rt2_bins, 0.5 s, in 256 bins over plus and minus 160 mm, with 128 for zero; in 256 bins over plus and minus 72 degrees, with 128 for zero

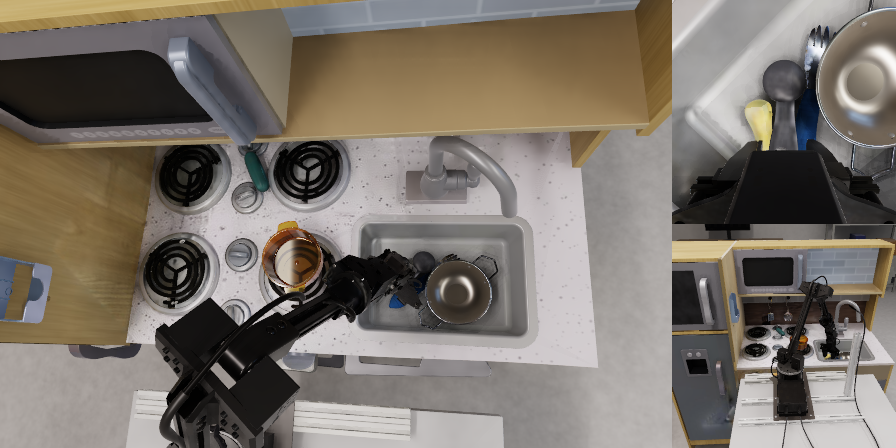R 253 -202 37, 8 -9 -99, -67 -74 1, 34. Camera 153 -249 767, 25 19 -95, 6 -98 -18

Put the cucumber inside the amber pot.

0 126 129 132 128 128 128 99
